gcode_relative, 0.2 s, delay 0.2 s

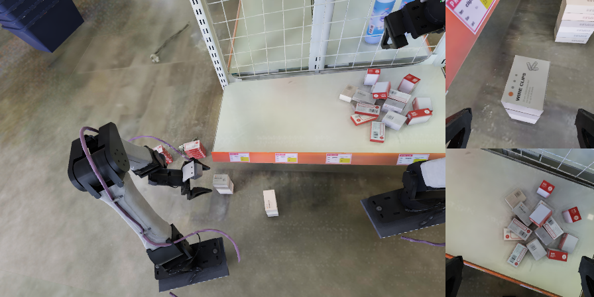R 276 -353 435, 47 -1 -88, 0 -100 1, 90. L 246 223 113, -6 -81 -59, -100 9 -2, 81. Camera -113 41 831, 54 12 -83, -19 -95 -26

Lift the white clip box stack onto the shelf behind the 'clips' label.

T2 G91 G1 X-4.8 Y-8.4 Z-33.0 A-0.1 B1.1 C-0.2 S80.1
